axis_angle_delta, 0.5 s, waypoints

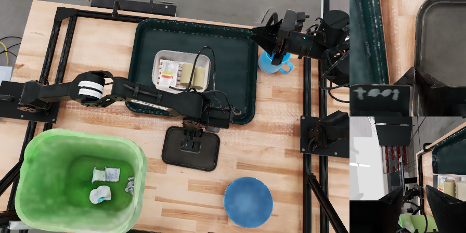R 215 -182 256, 26 94 -21, -5 -21 -98, 31. L -17 -56 16, -1 -12 -99, -100 7 1, 2. Camera -222 -1 953, 25 2 -97, 12 -99 1

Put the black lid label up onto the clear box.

right position: 0.0 0.0 0.0; rotation: -0.36 0.66 -0.66 0.1; gripper: 3.0
left position: 6.4 2.1 12.0; rotation: -0.97 -0.03 0.22 12.1; gripper: 0.0
